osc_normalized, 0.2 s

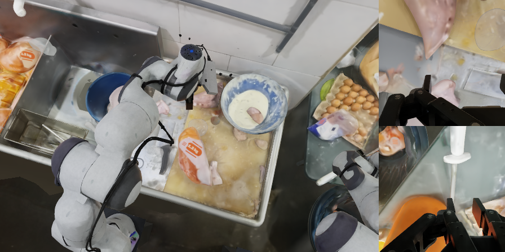R 525 -604 355, 16 -19 -97, 73 68 -1, 29. L 603 162 420, -2 3 -100, -95 -32 1, 88. Camera 154 30 1518, 29 8 -95, 27 -96 0

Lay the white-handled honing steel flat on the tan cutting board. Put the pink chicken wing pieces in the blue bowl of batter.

[0.060, -0.054, -0.134, 0.000, 0.000, 0.000, 0.33, -0.034, 0.157, -0.048, 0.001, 0.001, 0.104, -1.00]
